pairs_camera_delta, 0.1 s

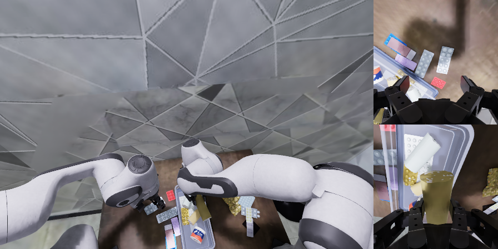R 59 354 909, 13 86 49, 92 -29 27, 39. L -148 325 840, -2 63 78, -74 -53 41, 85. Camera 1067, 1 -63 -77

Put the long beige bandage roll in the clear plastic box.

R: position x=-38 y=+11 z=+21 rotation rx=-1.4 ry=-0.2 rz=-2.6 grip=-39 | L: rotation rx=+0.0 ry=+0.2 rz=+0.0 grip=-1
